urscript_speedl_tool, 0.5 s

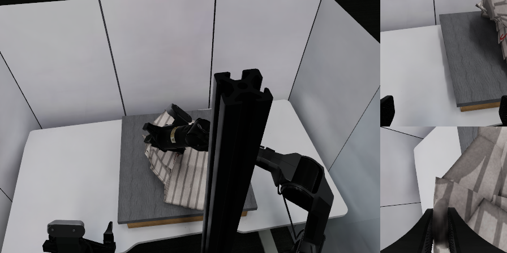R -118 732 587, -66 62 42, 67 74 -5, 12. L -255 763 331, 1 46 89, 100 2 -2, 99. Camera 1049, 0 75 66, 100 0 0

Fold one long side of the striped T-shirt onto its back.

speedl(in_tool([-0.071, 0.025, 0.081, -0.13, -0.01, -0.19]), a=5) # right
rq_move(255) # right
speedl(in_tool([0.000, 0.000, 0.000, 0.00, 0.00, 0.00]), a=5) # left
rq_move(0) # left
